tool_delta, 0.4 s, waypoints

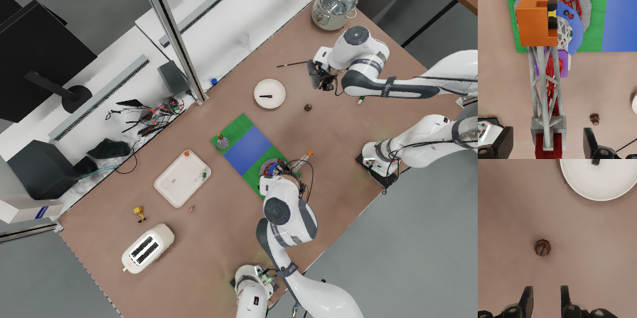R 401 893 499, 10 99 9, -26 -6 96, 27. L 219 802 61, 36 87 35, -67 -2 74, 65. Camera 1181, 0 99 14, 100 0 0

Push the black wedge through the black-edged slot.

R554525529503502509499 L497498470500500501500
